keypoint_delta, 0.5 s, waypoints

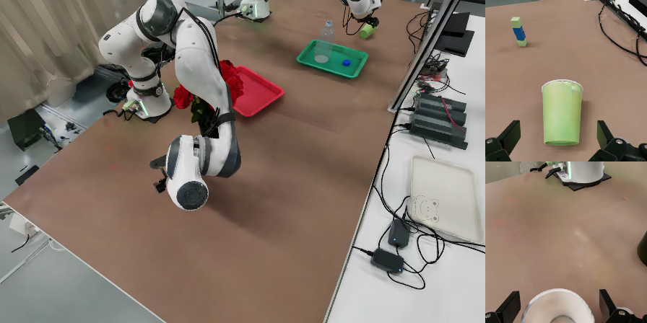R -255 763 516, -37 69 63, 86 0 51, 88. L 698 768 1555, 53 66 53, 71 0 -70, 88. Camera 856, -2 80 60, 100 2 0

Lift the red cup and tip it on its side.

R500494498504503497496505494 L500500500497500503503500497
